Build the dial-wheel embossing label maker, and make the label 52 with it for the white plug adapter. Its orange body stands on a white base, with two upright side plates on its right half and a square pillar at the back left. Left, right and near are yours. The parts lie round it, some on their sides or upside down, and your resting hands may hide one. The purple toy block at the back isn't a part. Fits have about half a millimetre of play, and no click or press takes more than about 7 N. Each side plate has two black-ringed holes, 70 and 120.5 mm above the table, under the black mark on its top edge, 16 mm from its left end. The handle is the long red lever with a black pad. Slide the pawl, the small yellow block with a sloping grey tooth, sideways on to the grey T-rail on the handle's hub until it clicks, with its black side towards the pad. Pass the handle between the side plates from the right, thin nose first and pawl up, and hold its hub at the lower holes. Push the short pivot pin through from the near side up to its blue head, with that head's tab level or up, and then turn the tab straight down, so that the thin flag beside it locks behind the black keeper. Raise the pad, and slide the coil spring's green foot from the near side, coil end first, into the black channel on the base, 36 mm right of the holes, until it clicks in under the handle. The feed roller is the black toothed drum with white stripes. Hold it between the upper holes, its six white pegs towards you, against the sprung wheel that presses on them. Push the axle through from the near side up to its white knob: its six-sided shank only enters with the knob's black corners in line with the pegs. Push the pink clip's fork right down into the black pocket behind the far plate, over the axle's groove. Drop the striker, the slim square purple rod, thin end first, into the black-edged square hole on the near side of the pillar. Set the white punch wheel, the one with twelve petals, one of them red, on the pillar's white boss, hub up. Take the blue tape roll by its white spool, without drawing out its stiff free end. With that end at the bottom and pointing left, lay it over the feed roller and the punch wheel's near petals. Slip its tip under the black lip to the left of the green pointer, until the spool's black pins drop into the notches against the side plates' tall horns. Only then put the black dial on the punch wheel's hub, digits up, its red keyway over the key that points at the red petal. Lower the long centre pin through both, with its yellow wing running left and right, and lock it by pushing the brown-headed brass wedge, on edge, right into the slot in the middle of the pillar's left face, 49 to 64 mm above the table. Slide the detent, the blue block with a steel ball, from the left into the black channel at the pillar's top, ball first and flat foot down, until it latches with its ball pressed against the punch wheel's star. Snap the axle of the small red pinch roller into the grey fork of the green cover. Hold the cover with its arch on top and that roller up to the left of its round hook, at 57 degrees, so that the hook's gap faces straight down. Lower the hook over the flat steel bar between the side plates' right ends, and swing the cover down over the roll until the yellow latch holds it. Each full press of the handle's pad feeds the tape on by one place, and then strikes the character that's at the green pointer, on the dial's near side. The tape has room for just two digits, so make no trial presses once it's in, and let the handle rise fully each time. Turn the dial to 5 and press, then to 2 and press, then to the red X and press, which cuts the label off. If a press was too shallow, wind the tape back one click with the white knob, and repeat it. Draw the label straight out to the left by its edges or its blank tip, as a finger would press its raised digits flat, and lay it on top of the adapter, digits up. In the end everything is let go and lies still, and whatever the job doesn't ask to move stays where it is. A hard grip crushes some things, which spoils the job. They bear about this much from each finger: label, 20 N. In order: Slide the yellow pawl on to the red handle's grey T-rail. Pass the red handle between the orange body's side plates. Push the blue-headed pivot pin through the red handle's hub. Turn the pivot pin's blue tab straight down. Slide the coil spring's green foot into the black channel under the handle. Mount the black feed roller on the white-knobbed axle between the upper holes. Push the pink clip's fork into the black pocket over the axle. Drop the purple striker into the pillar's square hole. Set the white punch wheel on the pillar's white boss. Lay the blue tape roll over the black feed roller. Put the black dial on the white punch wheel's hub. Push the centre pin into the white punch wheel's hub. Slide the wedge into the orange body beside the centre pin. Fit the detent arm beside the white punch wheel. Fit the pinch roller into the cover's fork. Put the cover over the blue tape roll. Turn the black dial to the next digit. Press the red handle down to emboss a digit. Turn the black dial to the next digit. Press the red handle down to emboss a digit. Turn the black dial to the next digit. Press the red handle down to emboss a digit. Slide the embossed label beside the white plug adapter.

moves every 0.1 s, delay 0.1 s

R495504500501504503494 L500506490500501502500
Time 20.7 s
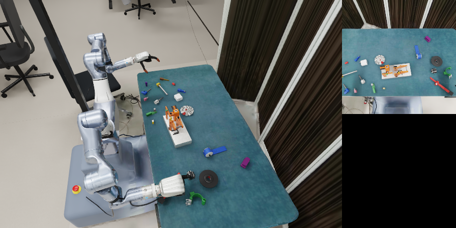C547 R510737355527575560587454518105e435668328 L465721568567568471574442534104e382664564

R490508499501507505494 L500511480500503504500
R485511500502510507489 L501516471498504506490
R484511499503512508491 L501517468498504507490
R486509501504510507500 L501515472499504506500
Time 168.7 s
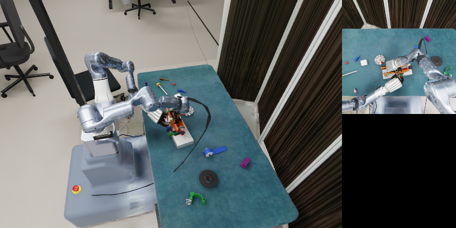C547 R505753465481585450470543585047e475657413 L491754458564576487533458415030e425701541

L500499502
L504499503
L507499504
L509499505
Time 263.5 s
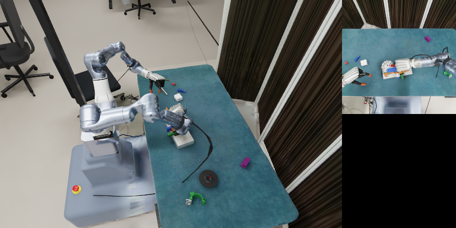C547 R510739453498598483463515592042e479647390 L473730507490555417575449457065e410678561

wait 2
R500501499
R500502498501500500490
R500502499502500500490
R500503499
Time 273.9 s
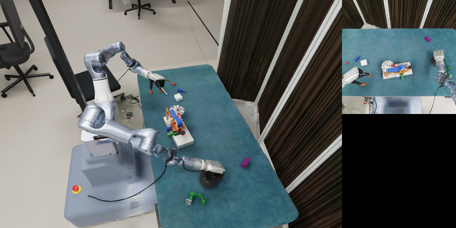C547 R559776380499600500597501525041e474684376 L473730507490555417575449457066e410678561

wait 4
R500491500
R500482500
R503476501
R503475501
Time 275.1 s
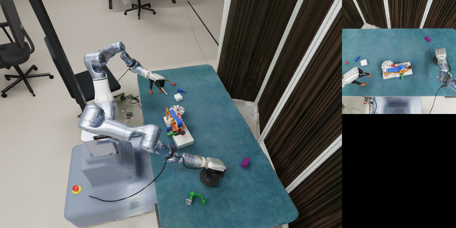C547 R558768379499600499597501525041e477675374 L473730507490555417575449457066e410678561

R502498502
R502498502
R501498502
R501499501
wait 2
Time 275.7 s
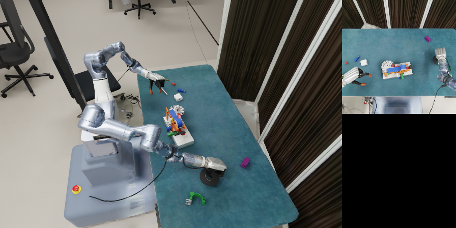C547 R559768379499600500597501525041e477674373 L473730507490555417575449457066e411678561

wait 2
R495498503505501500490 L503500488
R491496506509501501490 L506500476500501500500
R489495504511502501490 L508499468
R488494504511502501490 L509500467501502501500
R488494505511502501490 L508500468
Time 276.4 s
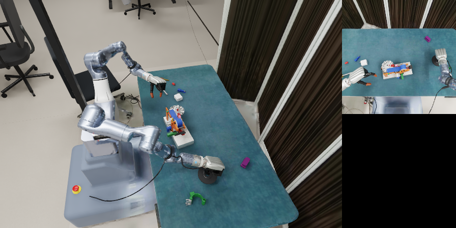C547 R555766383498599515597498523041e476671369 L475730495489556418574450456066e414677560

R488494505511502501490 L509500468501501500500
R488494505511502502490 L510500467500502500500
R488494505512502502490 L510499465
R493496502507501501490 L506499479e504504497
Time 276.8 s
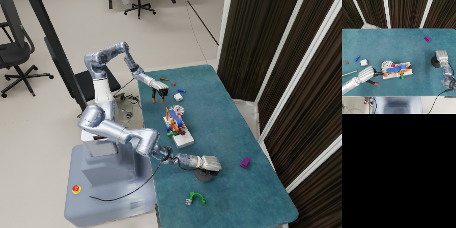C547 R551764386497595530598497520041e475669364 L479730484487556418573450454066e418677558

R492497502507501501490 L505499478500501500500
R489495506511502501490 L508501471501501500500
R487495506512502501490 L508499463500502500500
R492497502507501501490 L505500479
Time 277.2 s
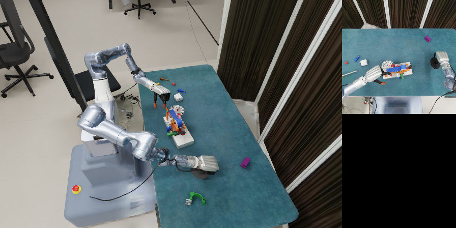C547 R547762388496590543598496518041e472668359 L482730473486557419572450452066e421680556

R492496502507501501490 L505500479500501501500
R490494505510502501490 L509500471501501501500
R487495506512502501490 L508498463500502500500
R492497503507501501490 L505499478
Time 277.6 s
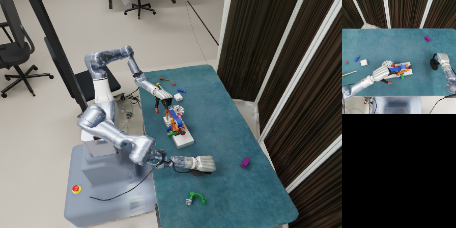C547 R543760391496583555599495515041e470667354 L484730462485558420571450451066e425682553

R492497502507501501490 L505500478500501501500
R490495506511502501490 L508500471501501500500
R487495506512502502490 L508499463500502500500
R492497503507501501490 L505499478
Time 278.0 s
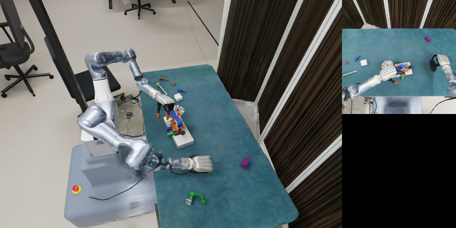C547 R538758394495573568599495512041e467668350 L488730449484558420570450449066e430686548

R492496502507501501490 L505500478500501501500
R488495506511502501490 L508500471501502500500
R487495506512502501490 L507499466
R485494508515503502490 L508499469
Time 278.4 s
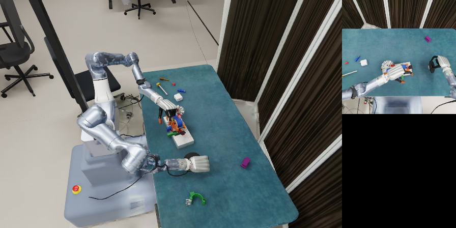C547 R535756396496565576599495510041e464669346 L490730440482559421569451448066e434689543

R482493510517503502490 L507500469500501501500
R480493511518502502490 L504500482
R480493512518502502490 L501500494
R480493511518503502490
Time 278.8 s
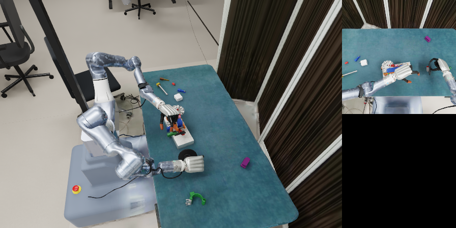C547 R528753400497543590600496505041e458673342 L492730430481559421569451447066e438692537

R480492512519503502490
R480492512519503502490
R480493512518503502490
R480493512518503502490
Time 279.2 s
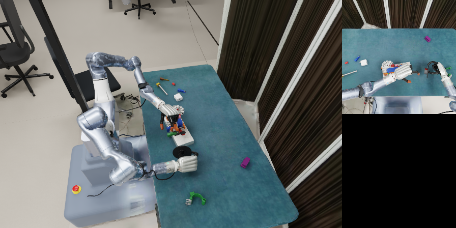C547 R520749406501514599600499500041e451680339 L492730430481559421569451447066e438692537

R480492512519503502490
R480492512519503502490
R480494512518503502490
R480494512518502503490
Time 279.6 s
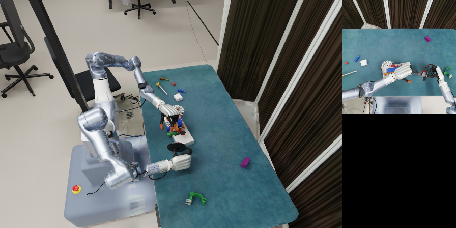C547 R512745411505486599600502496041e446687339 L492730430481559421569451447066e438692537

R480494512519502503490
R480494512518503502490
R481495511517503502490
R487497508511502502490
